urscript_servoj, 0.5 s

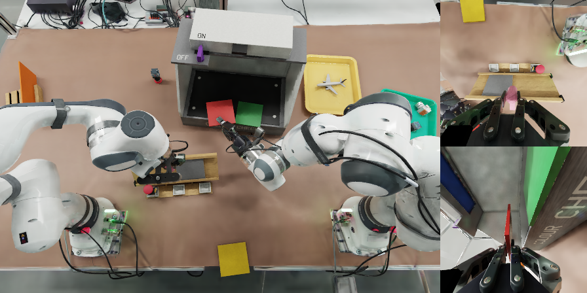R joints 69 33 -2 -135 -151 98 -96, 361 28 129, 77 64 3, 3 1 -100, 7. L joints -75 -28 8 -159 6 131 103, 150 205 209, 1 -1 -100, -8 100 -1, 26. Camera -88 16 1042, 35 1 -94, 0 -100 -1
servoj([1.2055, 0.5792, -0.0306, -2.3485, -2.6271, 1.7084, -1.6786]) # right
rq_move(234) # right
servoj([-1.3087, -0.4926, 0.1467, -2.7749, 0.1118, 2.2938, 1.7954]) # left
rq_move(176) # left

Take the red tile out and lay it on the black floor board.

servoj([1.2356, 0.6274, -0.0548, -2.3027, -2.6260, 1.7471, -1.6468]) # right
rq_move(255) # right
servoj([-1.3120, -0.4712, 0.1500, -2.7906, 0.1066, 2.3199, 1.7958]) # left
rq_move(254) # left
